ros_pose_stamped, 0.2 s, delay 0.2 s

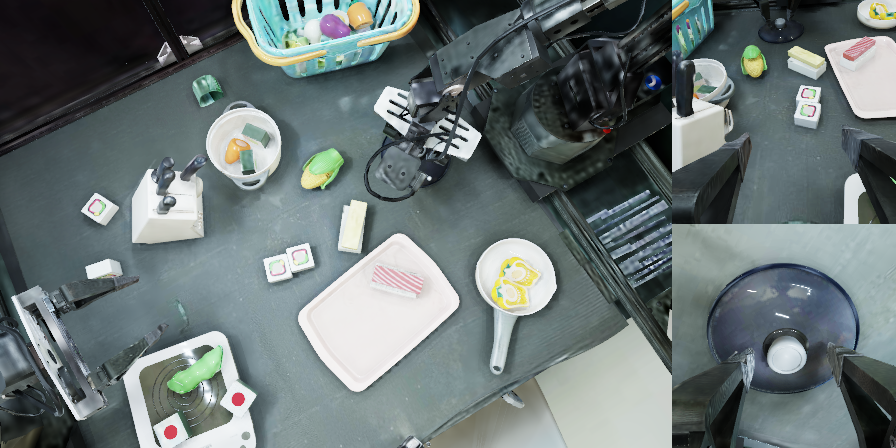R 76 -263 34, 1 1 -100, 86 50 1, 47. L 26 176 164, 9 -95 -29, -100 -8 -4, 60. Camera -112 -10 700, 21 -11 -97, -49 -87 0
right_pose: {position: {x: 0.0762, y: -0.2630, z: 0.0345}, orientation: {x: 0.498, y: 0.867, z: 0.007, w: 0.001}}
right_gripper: {position: 0.0472}
left_pose: {position: {x: 0.0256, y: 0.1762, z: 0.1640}, orientation: {x: 0.582, y: -0.555, z: 0.448, w: 0.390}}
left_gripper: {position: 0.0604}

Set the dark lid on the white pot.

right_pose: {position: {x: 0.0756, y: -0.2657, z: 0.0303}, orientation: {x: 0.498, y: 0.867, z: -0.003, w: 0.002}}
right_gripper: {position: 0.0474}
left_pose: {position: {x: 0.0256, y: 0.1762, z: 0.1640}, orientation: {x: 0.582, y: -0.555, z: 0.449, w: 0.390}}
